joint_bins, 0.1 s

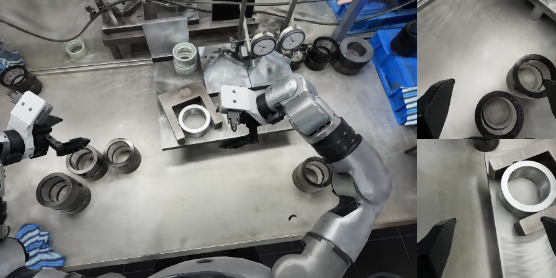R joints -86 -64 51 6 47 44 70, 309 -69 158, 5 67 -74, 100 -8 0, 81. L joints -73 85 -37 19 -42 52 -68, 337 252 156, 49 -46 -74, -67 -74 2, 81. Camera 81 -16 645, 39 -4 -92, -11 -99 0

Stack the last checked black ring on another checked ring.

done
